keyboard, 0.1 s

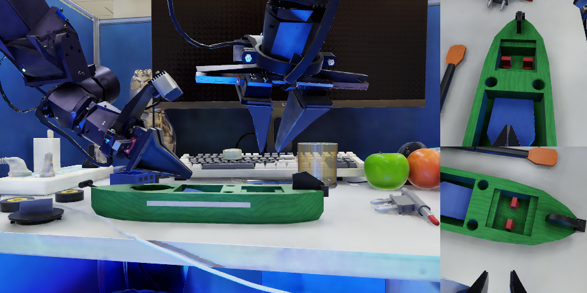R 56 11 366, -9 84 53, 99 3 13, 17. L -49 50 442, 87 49 0, 0 -1 -100, 0. Camera 111, 0 4 100, 100 0 0

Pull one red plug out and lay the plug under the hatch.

R> a1 f3 w6 k2 e1 x1
